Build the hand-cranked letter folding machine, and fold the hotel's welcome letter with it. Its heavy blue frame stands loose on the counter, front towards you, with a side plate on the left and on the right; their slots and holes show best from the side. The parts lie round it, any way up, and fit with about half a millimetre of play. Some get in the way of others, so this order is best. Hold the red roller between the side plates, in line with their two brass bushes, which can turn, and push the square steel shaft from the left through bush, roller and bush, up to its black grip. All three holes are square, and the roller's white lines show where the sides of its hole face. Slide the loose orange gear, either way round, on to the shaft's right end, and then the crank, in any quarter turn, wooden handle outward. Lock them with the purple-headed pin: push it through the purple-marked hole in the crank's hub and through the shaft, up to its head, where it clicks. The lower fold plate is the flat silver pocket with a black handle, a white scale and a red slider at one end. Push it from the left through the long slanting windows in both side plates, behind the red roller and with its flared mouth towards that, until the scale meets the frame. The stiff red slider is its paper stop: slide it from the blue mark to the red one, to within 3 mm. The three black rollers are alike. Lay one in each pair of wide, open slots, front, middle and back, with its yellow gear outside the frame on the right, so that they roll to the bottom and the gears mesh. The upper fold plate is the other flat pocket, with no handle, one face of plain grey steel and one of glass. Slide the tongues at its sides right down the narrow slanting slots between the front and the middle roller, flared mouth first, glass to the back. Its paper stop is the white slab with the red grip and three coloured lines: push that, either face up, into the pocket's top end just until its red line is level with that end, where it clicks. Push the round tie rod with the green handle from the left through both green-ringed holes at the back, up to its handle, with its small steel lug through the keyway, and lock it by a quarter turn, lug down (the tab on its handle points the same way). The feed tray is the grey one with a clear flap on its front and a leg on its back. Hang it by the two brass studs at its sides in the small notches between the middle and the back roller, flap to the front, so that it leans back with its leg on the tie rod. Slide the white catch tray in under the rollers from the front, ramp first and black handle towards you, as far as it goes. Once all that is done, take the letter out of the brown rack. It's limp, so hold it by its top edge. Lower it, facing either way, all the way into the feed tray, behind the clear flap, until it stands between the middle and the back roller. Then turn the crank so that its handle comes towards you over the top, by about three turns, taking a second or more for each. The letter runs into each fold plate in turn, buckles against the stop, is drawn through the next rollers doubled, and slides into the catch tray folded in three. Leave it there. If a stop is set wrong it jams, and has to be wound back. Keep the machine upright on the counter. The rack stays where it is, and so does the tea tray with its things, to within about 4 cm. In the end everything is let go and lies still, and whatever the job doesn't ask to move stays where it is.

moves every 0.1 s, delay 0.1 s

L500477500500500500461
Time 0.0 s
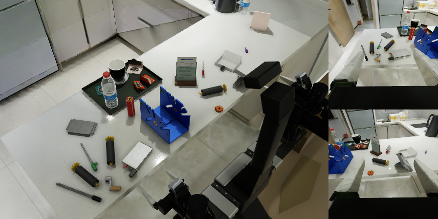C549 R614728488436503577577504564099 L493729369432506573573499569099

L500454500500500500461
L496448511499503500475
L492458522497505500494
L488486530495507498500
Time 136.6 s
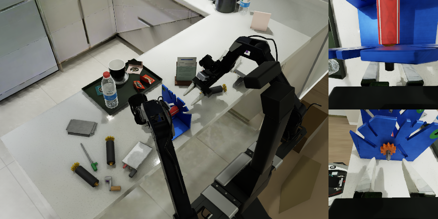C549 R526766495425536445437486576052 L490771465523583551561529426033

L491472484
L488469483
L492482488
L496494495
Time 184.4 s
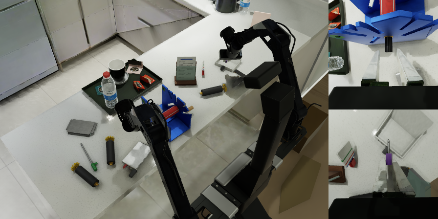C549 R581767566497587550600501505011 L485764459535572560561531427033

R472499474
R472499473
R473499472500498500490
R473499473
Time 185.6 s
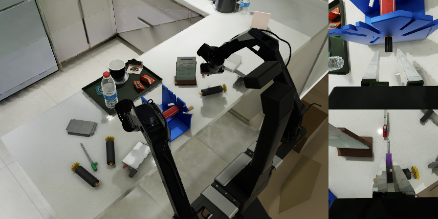C549 R556770542495586551600502507011 L485764459535572560561531427033

R498511498
R498509498
R498509498
R498509499
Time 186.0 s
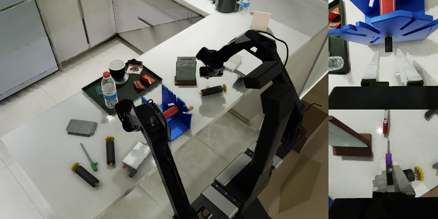C549 R556773542495586551600502507011 L485764459535572560561531427033

R498509499
R499507499
R499504499
hold
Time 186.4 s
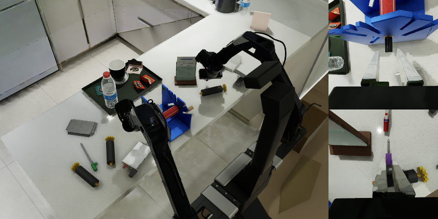C549 R555776541495586550600501507011 L485764459535572560561531427033

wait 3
R500507501
R500513501
R502517499499500500490
R502515499
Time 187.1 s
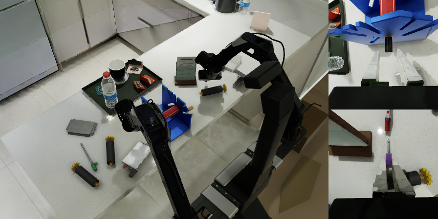C549 R554779542495586551600502507011 L485764459535572560561531427033

R502511500
R501506500499501500490
R501506500
R500507500
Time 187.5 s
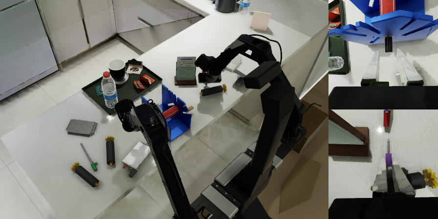C549 R555782541495586550600502506011 L485764459535572560561531427033

R500508500
R500508500
R501506500
R501504500
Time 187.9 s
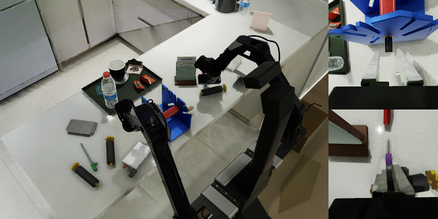C549 R555785541495586550600502506011 L485764459535572560561531427033

hold
hold
hold
R501500500499500500516
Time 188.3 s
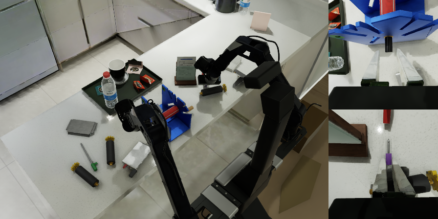C549 R555786541495586550600502506011 L485764459535572560561531427033

R501500501499500500516
R501500501500500500512
hold
hold
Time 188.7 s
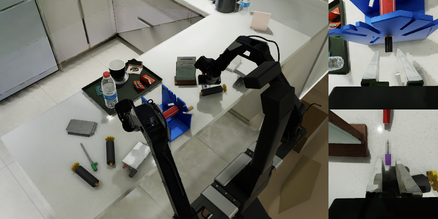C549 R555786541495587550600502506026 L485764459535572560561531427033

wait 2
R500489494
R501478488
R500471484
R497467483
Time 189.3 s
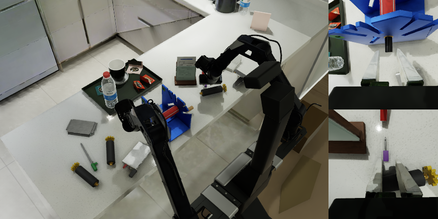C549 R556782539496587549600501505026 L485764459535572560561531427033

R498481489
R499492496
hold
hold
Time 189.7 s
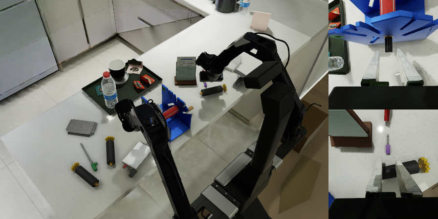C549 R555775535495587550600503506026 L485764459535572560561531427033

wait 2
R500492499496500499500
R499483499490500499500
R497476502488500500500
R498474506489501499500
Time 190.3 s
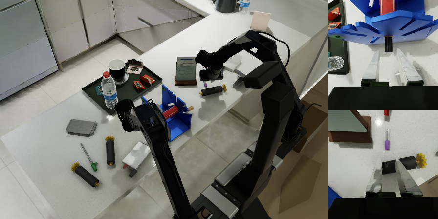C549 R555770534496592539600501507026 L485764459535572560561531427033

R498483505494501500500
R497495503
hold
R500502499
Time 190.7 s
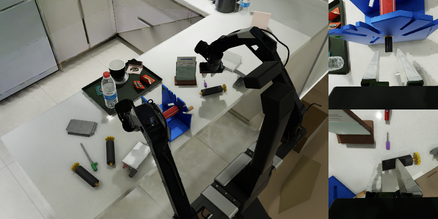C549 R555766535497594535600501506026 L485764459535572560561531427033

hold
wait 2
R500515504
R500528507
R502535508
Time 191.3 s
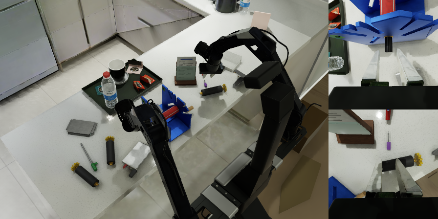C549 R554770536496594535600502506026 L485764459535572560561531427033

R503531506
R501523506
R500517505
R500513505
